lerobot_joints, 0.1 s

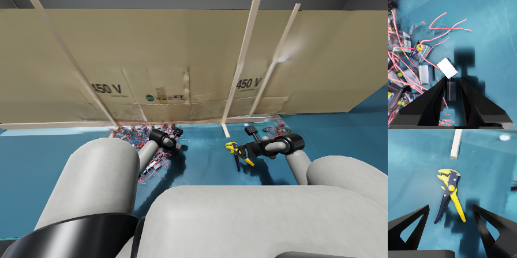R joints 23 38 14 -149 44 84 6, 410 -222 96, 48 15 -87, 28 -96 -1, 90. L joints 4 36 -15 -125 27 75 1, 461 164 22, 37 -17 -92, -44 -90 -1, 32. Torso joints 649. Base. Camera 64 58 611, 70 0 -71, 0 -100 0
{"right_j1.pos": 23.1, "right_j2.pos": 37.5, "right_j3.pos": 14.0, "right_j4.pos": -149.2, "right_j5.pos": 43.5, "right_j6.pos": 84.1, "right_j7.pos": 6.5, "right_grip.pos": 100, "left_j1.pos": 4.5, "left_j2.pos": 35.8, "left_j3.pos": -15.4, "left_j4.pos": -124.7, "left_j5.pos": 27.4, "left_j6.pos": 74.9, "left_j7.pos": 1.0, "left_grip.pos": 36, "t1.pos": 648.6, "forward.pos": 0.0, "left.pos": 0.0, "turn_left.pos": 0.0}

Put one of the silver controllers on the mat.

{"right_j1.pos": 23.1, "right_j2.pos": 37.5, "right_j3.pos": 14.0, "right_j4.pos": -149.2, "right_j5.pos": 43.5, "right_j6.pos": 84.1, "right_j7.pos": 6.5, "right_grip.pos": 100, "left_j1.pos": 4.5, "left_j2.pos": 35.8, "left_j3.pos": -15.5, "left_j4.pos": -124.6, "left_j5.pos": 27.4, "left_j6.pos": 74.9, "left_j7.pos": 1.0, "left_grip.pos": 9, "t1.pos": 648.6, "forward.pos": 0.0, "left.pos": 0.0, "turn_left.pos": 0.0}
